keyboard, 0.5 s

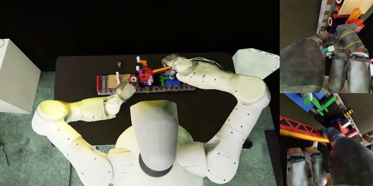R 133 1117 523, -17 98 2, 14 4 -99, 13, tips -28 -86 195, -26 -105 196, -15 -76 99, 4 -80 92, 22 -87 79. L -56 1172 422, 16 88 45, 49 -46 74, 0, tips -27 99 186, -27 104 185, -12 79 97, 5 80 91, 24 86 80. Camera 1301, -1 95 32, 100 1 0

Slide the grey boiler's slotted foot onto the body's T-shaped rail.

R> x9 L> f10 w1
